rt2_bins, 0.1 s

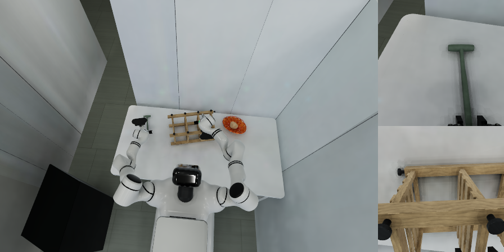R 550 -62 144, 47 10 -88, -20 98 1, 39. L 503 322 26, 48 9 -88, 18 -98 0, 25. Camera -153 -9 1412, 47 1 -88, 6 -100 2

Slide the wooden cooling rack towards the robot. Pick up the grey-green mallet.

0 128 128 128 128 128 128 100 129 128 127 128 128 128 156
